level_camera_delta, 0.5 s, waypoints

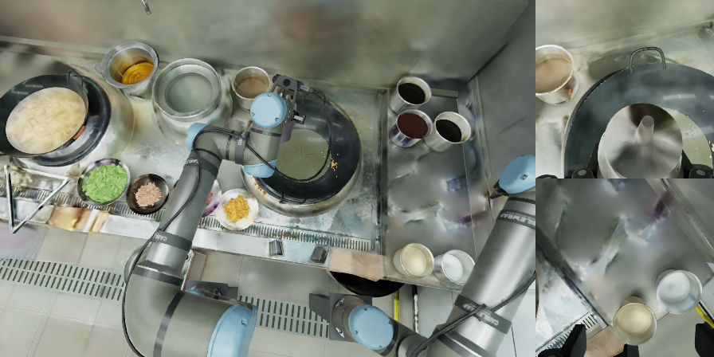R 653 725 183, 3 100 1, 70 -1 -71, 88. L 63 758 508, 22 81 54, 93 0 -38, 57. Camera 1207, 0 94 35, 100 0 0

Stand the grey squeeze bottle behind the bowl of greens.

R500500500500500500501 L249461495504425501460
